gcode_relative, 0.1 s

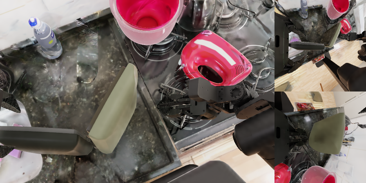R 329 -103 142, 38 64 -66, 86 -51 0, 0. L 381 248 308, -22 -34 -91, -90 43 6, 79. Camera 153 51 1039, 26 -12 -96, -41 -91 0

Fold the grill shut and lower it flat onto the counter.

T1 G91 G1 X-0.1 Y7.6 Z-2.7 A0.0 B0.1 C0.8 S0.0
T2 G91 G1 X1.2 Y-0.2 Z-0.9 A0.2 B0.2 C-0.9 S78.0
